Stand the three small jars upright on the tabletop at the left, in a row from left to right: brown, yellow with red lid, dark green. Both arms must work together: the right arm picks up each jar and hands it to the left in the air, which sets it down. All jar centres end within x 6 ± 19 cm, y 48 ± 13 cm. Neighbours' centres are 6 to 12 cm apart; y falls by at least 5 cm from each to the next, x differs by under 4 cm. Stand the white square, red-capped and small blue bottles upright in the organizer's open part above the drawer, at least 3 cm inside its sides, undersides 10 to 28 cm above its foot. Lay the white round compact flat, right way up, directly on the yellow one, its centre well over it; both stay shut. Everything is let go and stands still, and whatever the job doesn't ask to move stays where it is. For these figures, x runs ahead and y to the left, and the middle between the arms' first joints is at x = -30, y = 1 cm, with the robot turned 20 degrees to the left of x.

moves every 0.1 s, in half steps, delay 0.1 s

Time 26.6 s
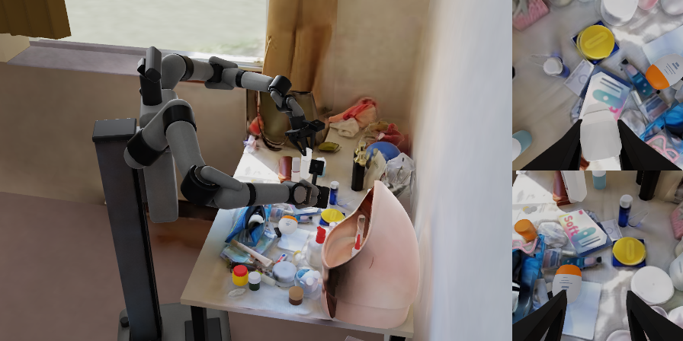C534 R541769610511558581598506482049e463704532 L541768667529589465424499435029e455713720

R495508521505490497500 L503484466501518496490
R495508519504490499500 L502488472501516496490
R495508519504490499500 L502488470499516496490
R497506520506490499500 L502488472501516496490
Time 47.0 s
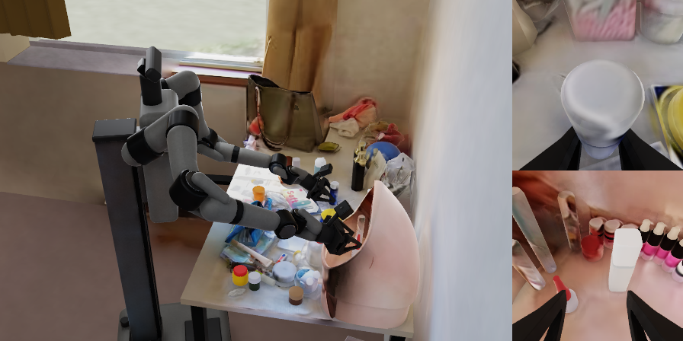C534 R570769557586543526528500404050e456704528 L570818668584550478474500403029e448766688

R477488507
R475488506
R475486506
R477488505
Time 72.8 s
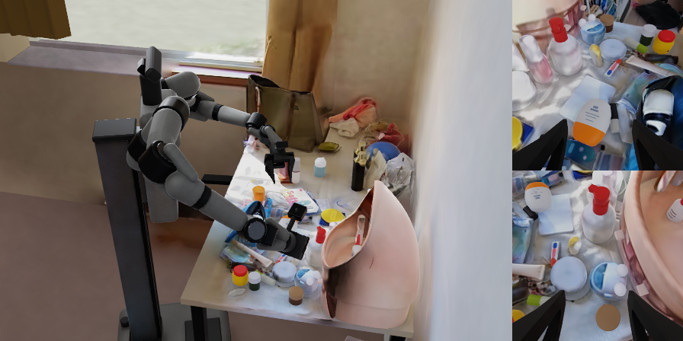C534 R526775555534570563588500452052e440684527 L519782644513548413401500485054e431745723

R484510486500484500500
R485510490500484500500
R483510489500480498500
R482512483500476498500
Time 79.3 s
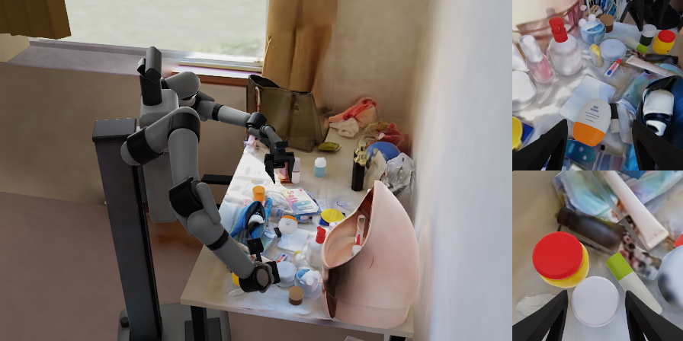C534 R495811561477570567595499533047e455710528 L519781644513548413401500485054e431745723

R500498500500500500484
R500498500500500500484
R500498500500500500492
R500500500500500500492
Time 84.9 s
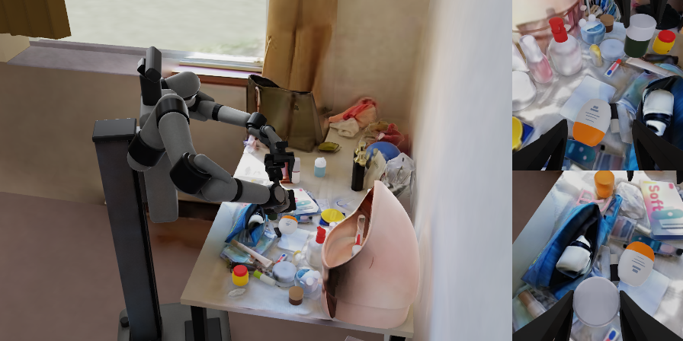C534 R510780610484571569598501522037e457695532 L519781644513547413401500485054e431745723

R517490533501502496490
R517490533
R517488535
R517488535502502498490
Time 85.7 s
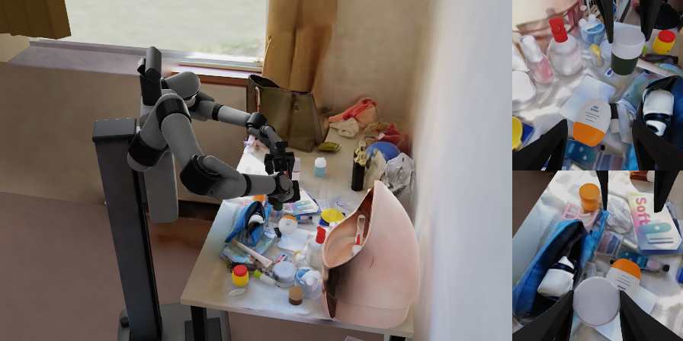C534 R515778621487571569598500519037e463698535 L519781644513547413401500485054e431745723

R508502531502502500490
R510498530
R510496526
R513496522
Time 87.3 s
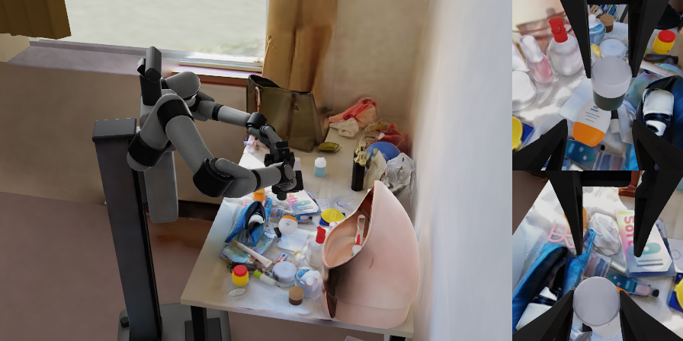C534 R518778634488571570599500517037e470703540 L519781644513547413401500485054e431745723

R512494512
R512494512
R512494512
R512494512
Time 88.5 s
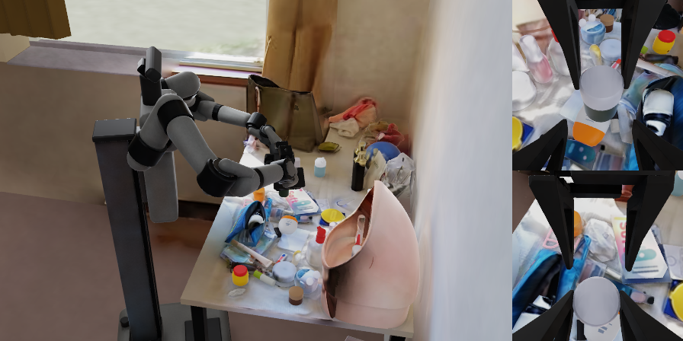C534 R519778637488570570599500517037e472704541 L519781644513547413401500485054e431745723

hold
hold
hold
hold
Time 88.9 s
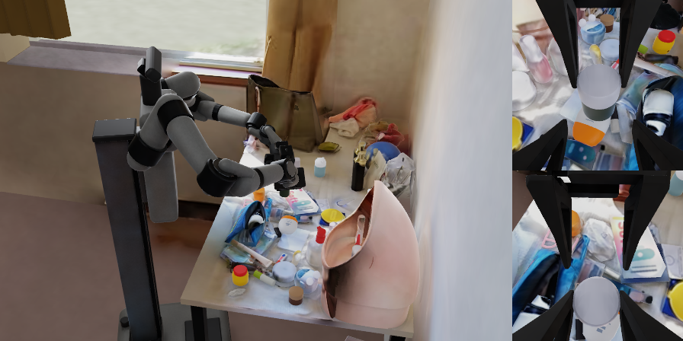C534 R520777637489570570599499516037e472704541 L519781644513547413401500485054e431745723

L502506488
L503512478
L503510480
L505514482
L509518483
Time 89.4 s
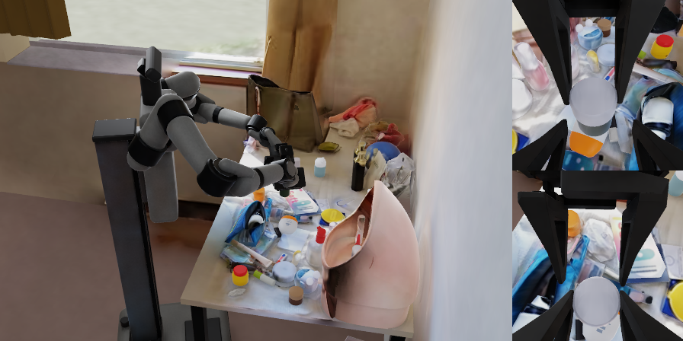C534 R520777637489570570599499516037e472704541 L519782640512546412401500487054e432747722

L508520475
L507512483
L508512487
L508514485
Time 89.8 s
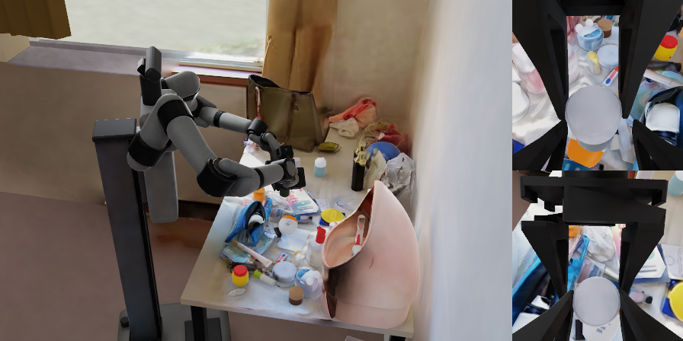C534 R520777637489570570599499516037e472704541 L519784636512546412401500486054e433749719

L504512486502498500492
L505506497502498500492
L506506503502498500484
L504504503502500500484
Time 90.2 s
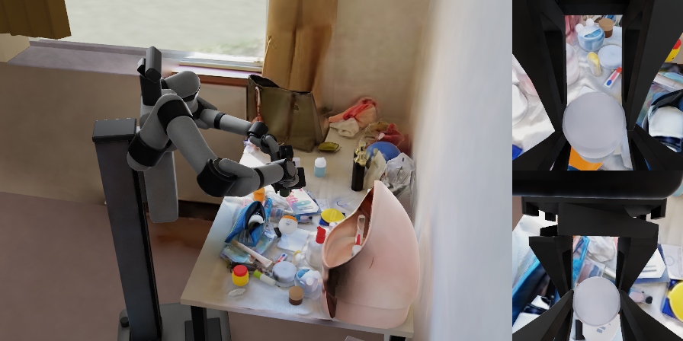C534 R520777637489570570599499516037e472704541 L520785634512546412401500486046e434750718

L502504502502500500484
L500504502502500500484
L500504500502500500492
L500504500500500500492
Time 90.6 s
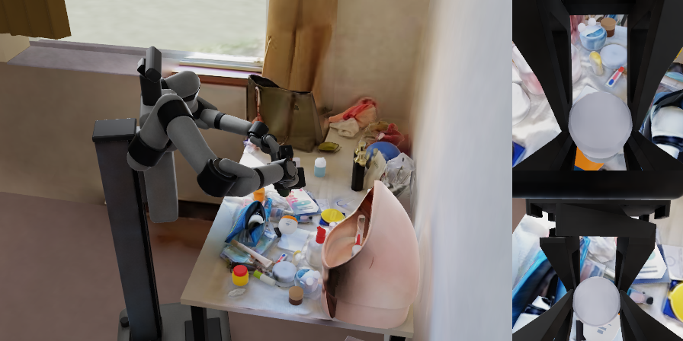C534 R520777638489570570599500516037e472704542 L520785634513546412401501485037e434750718

R500498500500502500518 L500504500500500500492
R500498500500502500518
R501490492500500500515
R498482484
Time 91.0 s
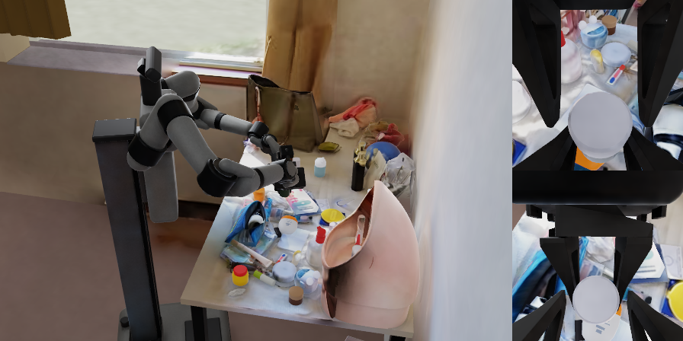C534 R520777637490570570599499516052e472704541 L521786635514547413401501485036e434750718

R501476478
R502482484
R498486486 L497498504
R493484481 L497498510
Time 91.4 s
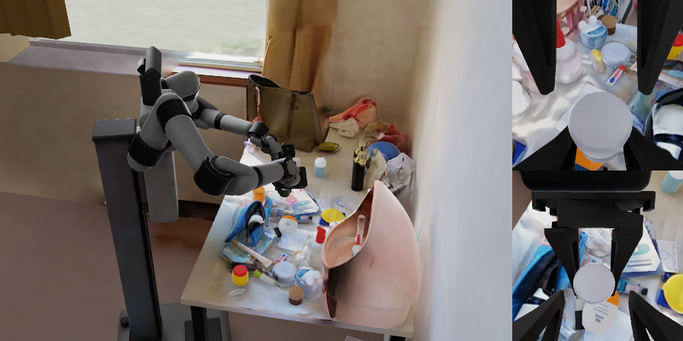C534 R521775634490571570599499515053e470702540 L521786635514547413401501485036e434750718

R494480475 L498498516
R496480473 L497500518
R495482477 L499498518
R492490475500500502500 L499498522
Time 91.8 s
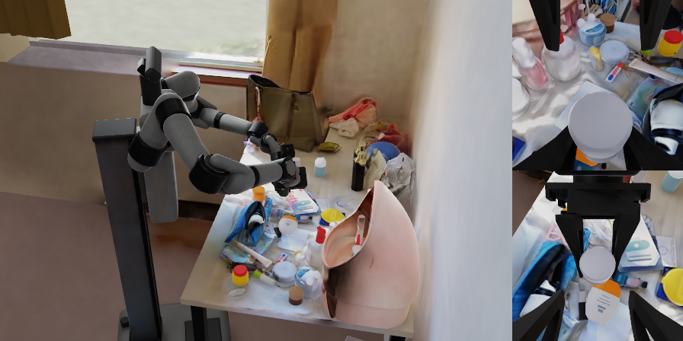C534 R521772629490571570599499515053e467699538 L520786636513547413401501486036e433749719

R488498474 L496500526
R484504471500502502500 L496500530500496500490
R482506471 L496500530
R482508473 L496500528500496500490
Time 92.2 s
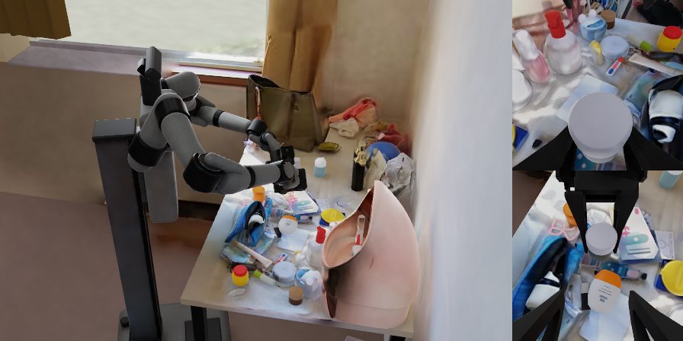C534 R520770624491571570599499514053e464696535 L519787641513548413401500485036e431748721

R483506475 L498496526498494498490
R479508475500500502500 L496498526498490500490
R478510470 L496502528500488500490
R480512469500502502500 L496502528500490500490e475500508
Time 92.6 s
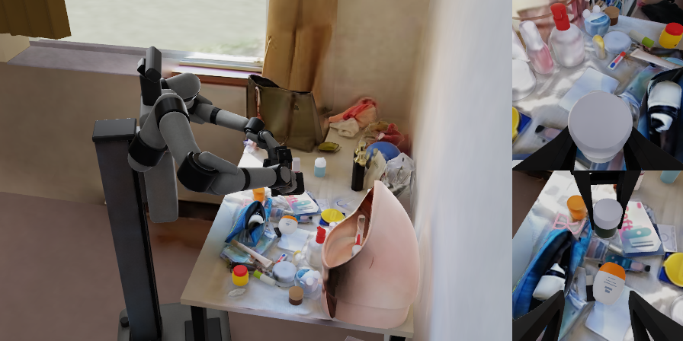C534 R518771620492570571599498513053e461694533 L518787646517547414402500481036e428747723

R480512473 L496500526500490498490e477500507
R477512474 L495502523498490500490
R480512473 L493506523500488500490
R480512471500502502500 L498504530500486498490
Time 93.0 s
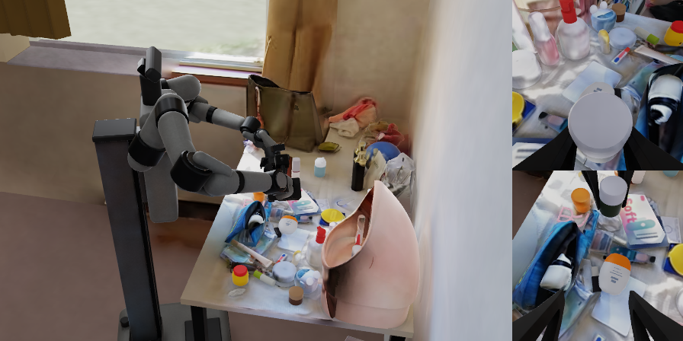C534 R516772614492570571599499512053e457693532 L517788650522548415403499475036e424746725

R478512470 L496500526500488498490
R479512475 L497500524500488500490
R481510475500500500505 L497500524498488500490
R479512475500500502505 L496502526498488498490
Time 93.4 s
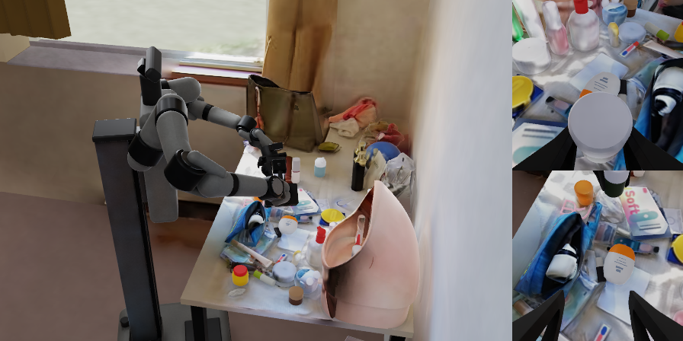C534 R513773609493570571599498511054e454691530 L516789655529548417406500467036e420744727

R478512470 L496504528500488498490
R480512471500502502500 L494502525500488500490
R480512473 L497498524500490498490
R480512473 L497500524500490498490
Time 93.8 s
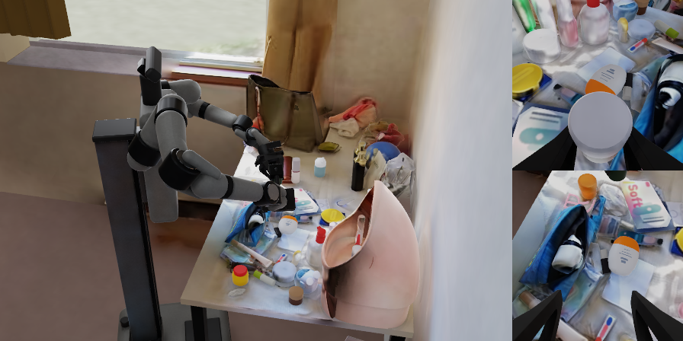C534 R511774605494570571599498510057e451690529 L516791659534548419408499461036e417742728

R480512473 L495502523500488498490
R480512471498502502500 L494502525500488500490
R478514469 L494502525500488500490
R480512471 L496500526500488498490
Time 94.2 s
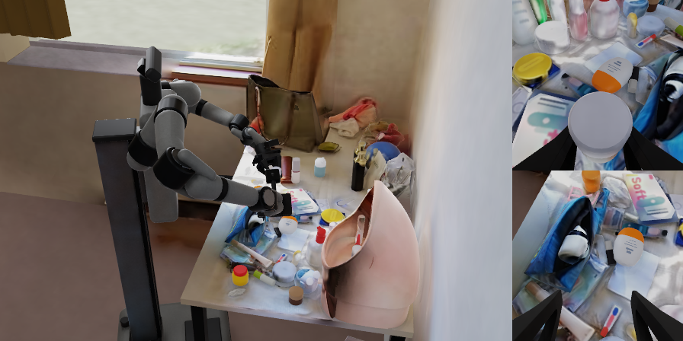C534 R509776599495570571600498509057e448688528 L514792665540548422411500454036e415739730

R482510473 L497500524500488498490
R480512471500502502500 L495502523500488500490e498468512
R479514467 L497502524500488498490e500466512
R479514467 L494502525500490500490
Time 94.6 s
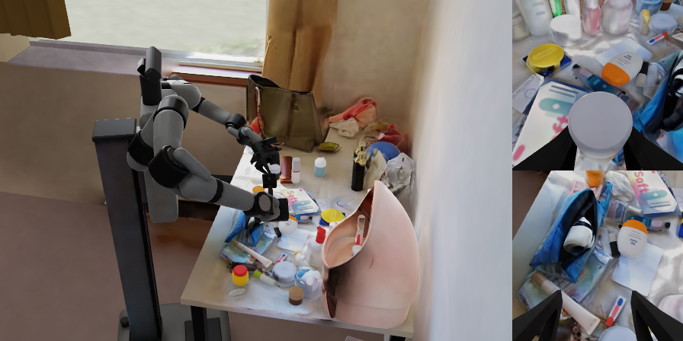C534 R507776595495570571600498508057e445687528 L514792669546548425415500448036e413735732

R482512469 L498500526500490500490
R482512471499502504500 L496504526500488500490
R480512471 L496504528500486498490
R478514470 L496504530500488498490
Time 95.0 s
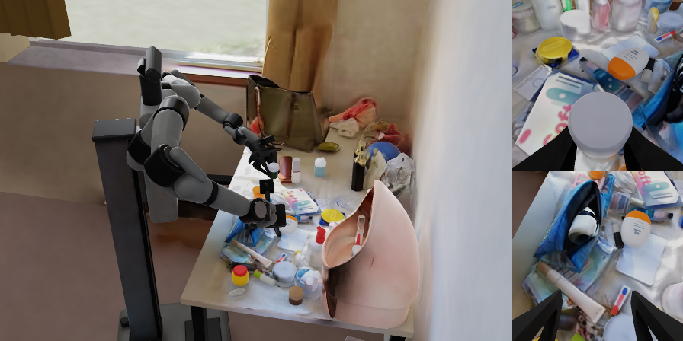C534 R504778589496570571600498507057e443686528 L512793673552547429419500441036e413730734

R478512470500502502500 L496504528500488500490
R478512470 L498502526500488500490
R478512470498502502505 L498504528502488498490
R480512469498502502505 L498504528502488498490
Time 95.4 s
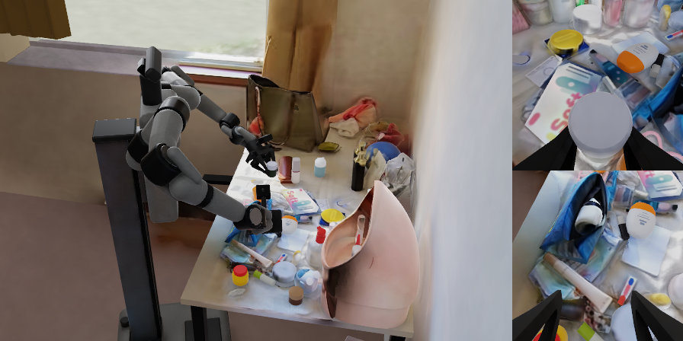C534 R501779584497570571600498506058e441685527 L511795678557547432423500436036e412726735

R480512471 L498504528500488500490
R480512469 L498504528500488500490
R480512471 L498504528500488500490
R480512471499502504500 L498508530502488500490
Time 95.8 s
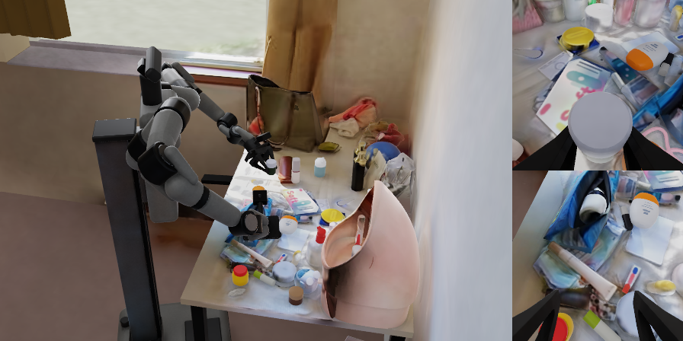C534 R499780579498570571600498505061e439684527 L511795682561546436428500431036e413722736

R478512470 L496512530502488500490
R476512470 L496512530500488500490
R478512470500502502500 L496512530500488500490
R478512472 L496510528500490500490
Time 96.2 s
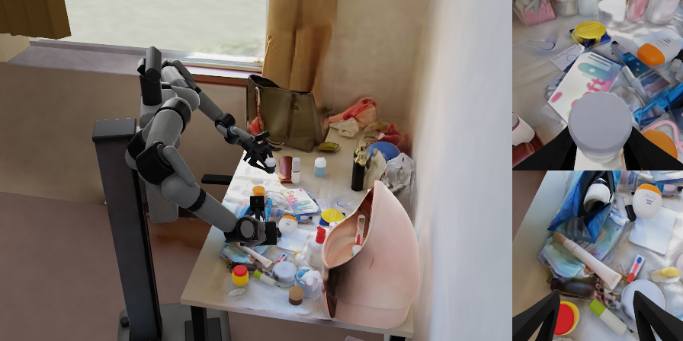C534 R497782574498570571600498504061e438684527 L510796686565546440432501426036e413720736

R478512472 L496512528500490502490
R480512471 L498514528502490502490
R480512469500502502500 L498514528502490500490
R478512469 L500512528500490500490
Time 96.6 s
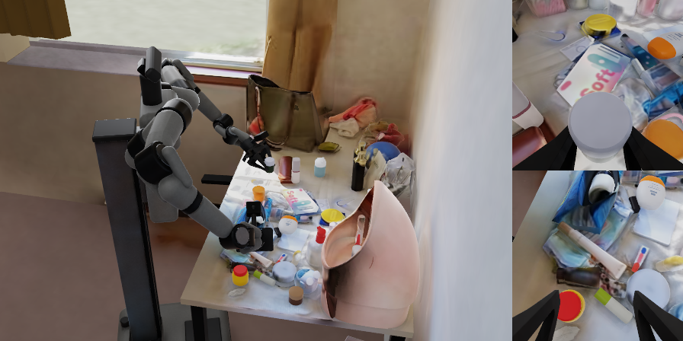C534 R495783569499570571600498504061e438684527 L510798691568547444436500423036e413720736

R480510473499502504500 L498514528500490500490
R477512474 L498514524500490500490
R477512474500502502500 L499518522500492500490
R476512470 L501520522500492500490
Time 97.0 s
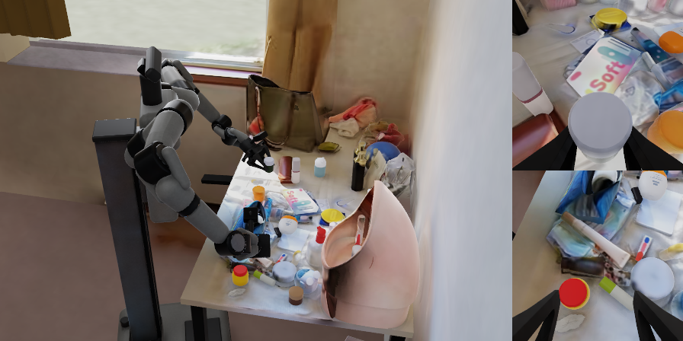C534 R493784564500570571600498502061e437684527 L509801695571547447440501420036e412720736

R476512468 L501520520500492498490
R480510473500502502500 L502516516500494498490
R479514475500504502505 L502518512
R479518477500504502505 L505518509
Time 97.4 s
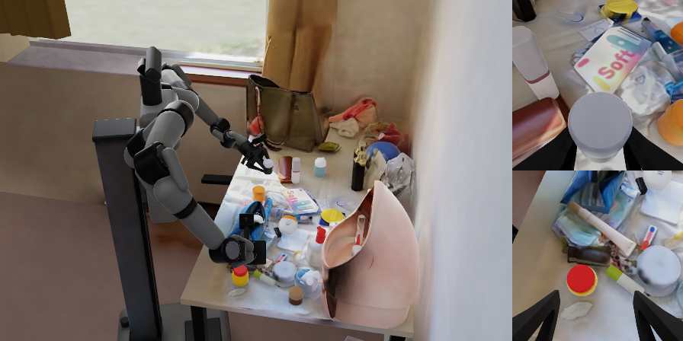C534 R490786559500570571600498501062e437684527 L509806698573547450443500418036e411724735

R477520474 L501522504
R477518476 L499524506
R481516479 L501522506500498500490
R486512488 L503514507
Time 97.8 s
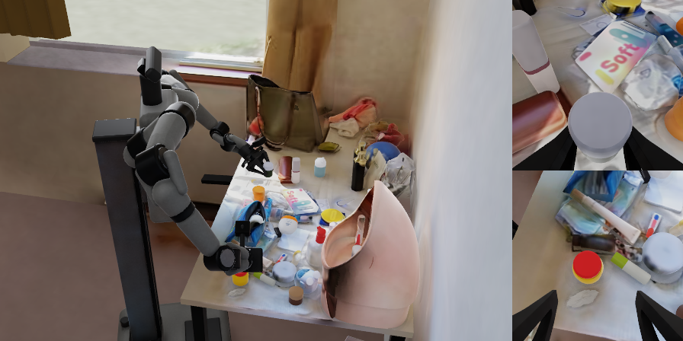C534 R487789553502571571600498500065e438685527 L509810699573547450444500417036e409730734

R488516500 L503514505
R487520506502502502500 L503516505
R485522506 L501516504
R486520502 L502514502
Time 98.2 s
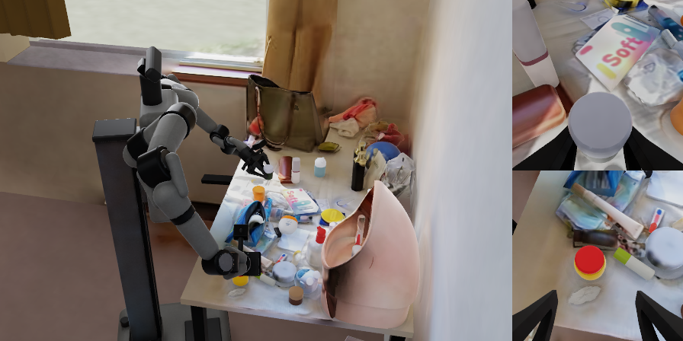C534 R486791553502570571600499499065e439687526 L509813699573546450444500417036e408734732

R490518503 L501514504
R489518504 L501514504
R489516504 L501512504
R490514503 L501512504
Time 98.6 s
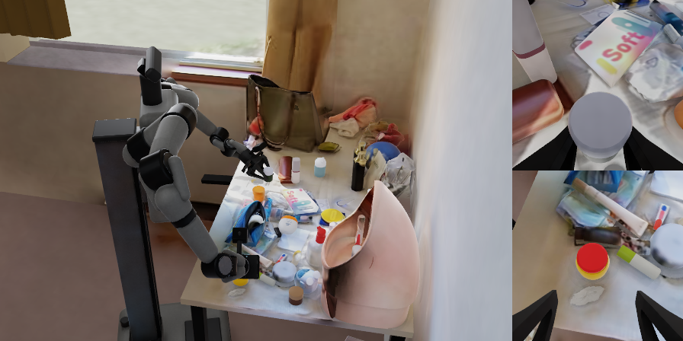C534 R485794553502570571600499498065e440688526 L509815699573546450444500417036e407737731

R490510501 L501508504
R491510505 L501506504
R491510507 L502504502
R491512509 L501506504
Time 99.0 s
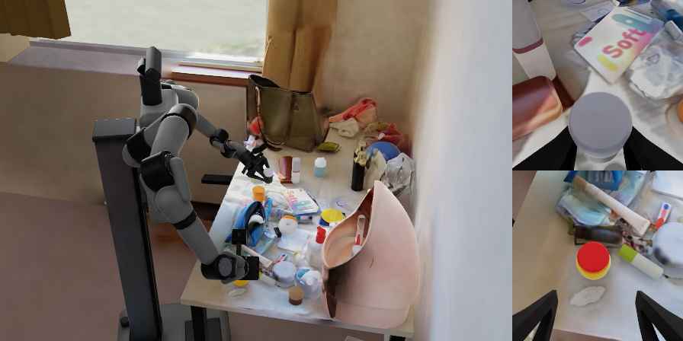C534 R485795553502570571600499498065e440689526 L509817699574546450444500417036e406739730

R491512509 L501506504
R492512511 L499506504
R493512509 L499506504
R490514511 L501506504
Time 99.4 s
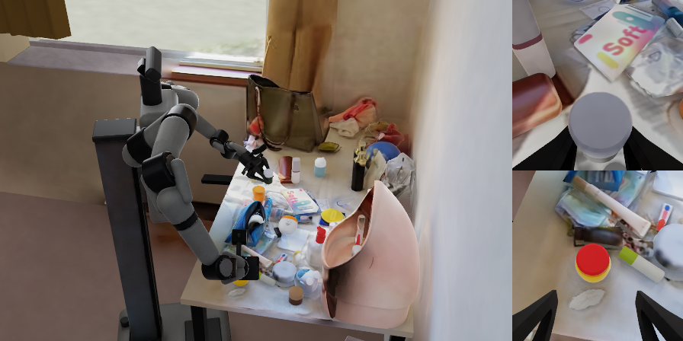C534 R485796554502570571600498498065e441690526 L509818699574546450444500417036e406740730

R490512511 L501506504
R490512513 L502506502
R493510509 L502504502
R491508507 L501502504
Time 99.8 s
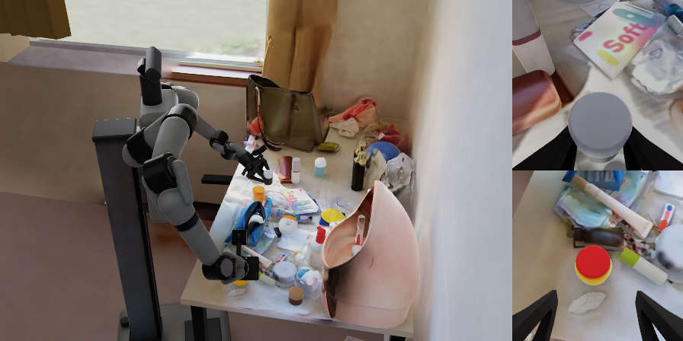C534 R485798556502570571600498498065e441691526 L509819699574546450444500417036e406741729

R492506503 L501500504
R492504503 L501500504
R492504503 L501500504
R492504503 L501500504
R494504501 L501500504
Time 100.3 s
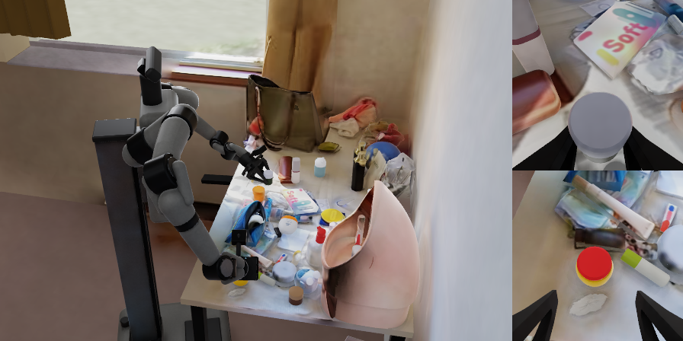C534 R485798556502570571600499499065e441691526 L509819699574546450444500417036e406741729

hold
hold
hold
hold
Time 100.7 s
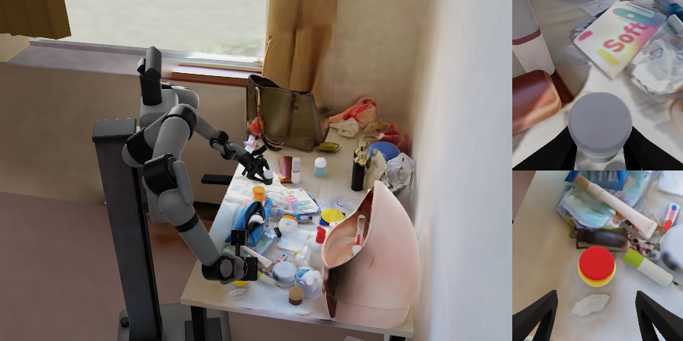C534 R484799556502570571600499499065e442691526 L509819699574546451444500417036e406741729

R501508508 L500502502500500500518
R499518518 L500500502500500500518
R499518520 L498500502500500500514
R499518522 L500496498
